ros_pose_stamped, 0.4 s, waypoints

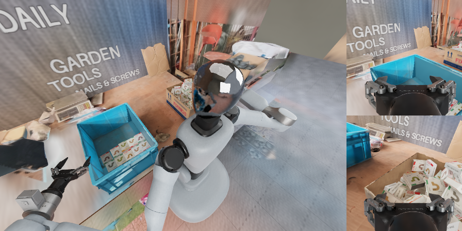R 339 -428 269, 75 38 -54, 51 -85 12, 101. L 303 531 408, 79 -53 -31, -57 -82 -6, 102. Camera -190 343 991, 52 -43 -74, -63 -77 0
right_pose: {position: {x: 0.3392, y: -0.4281, z: 0.2685}, orientation: {x: -0.838, y: -0.259, z: -0.475, w: 0.078}}
right_gripper: {position: 0.1013}
left_pose: {position: {x: 0.3028, y: 0.5307, z: 0.4083}, orientation: {x: 0.766, y: -0.258, z: 0.568, w: 0.155}}
left_gripper: {position: 0.1018}

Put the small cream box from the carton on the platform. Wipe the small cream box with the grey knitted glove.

right_pose: {position: {x: 0.4549, y: -0.4264, z: 0.2554}, orientation: {x: -0.821, y: -0.438, z: -0.350, w: 0.110}}
right_gripper: {position: 0.0945}
left_pose: {position: {x: 0.3274, y: 0.3856, z: 0.3741}, orientation: {x: 0.743, y: -0.465, z: 0.453, w: 0.162}}
